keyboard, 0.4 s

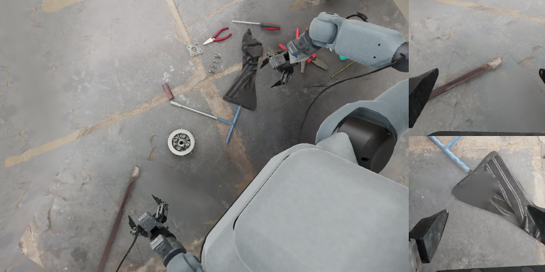R 239 1173 435, -46 86 -20, -45 -3 89, 86. L -217 1114 -44, -55 59 59, 74 1 68, 101. Camera 1332, 0 98 17, 100 0 0

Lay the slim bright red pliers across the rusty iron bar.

R> d41 f14 w35 i3 q14 l5 x6
